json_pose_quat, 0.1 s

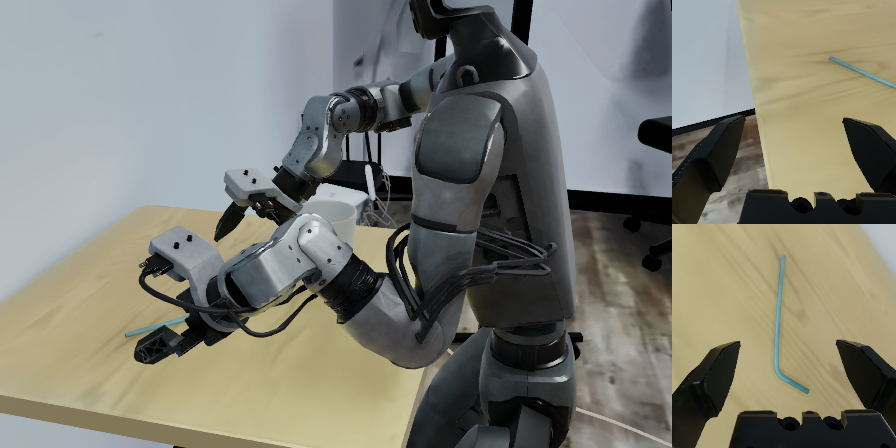R 310 -9 86, 55 38 -74, 77 -58 27, 81. L 288 215 89, 75 -21 -62, -24 -97 3, 82. Camera -87 836 508, 27 -88 -38, -96 -29 0
{"right": {"position": [0.310, -0.009, 0.086], "rotation": [0.035, -0.814, -0.456, -0.357], "gripper": 0.081}, "left": {"position": [0.288, 0.215, 0.089], "rotation": [0.068, 0.895, -0.103, 0.428], "gripper": 0.082}}

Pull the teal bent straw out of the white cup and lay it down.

{"right": {"position": [0.314, -0.008, 0.092], "rotation": [0.033, -0.813, -0.452, -0.365], "gripper": 0.082}}
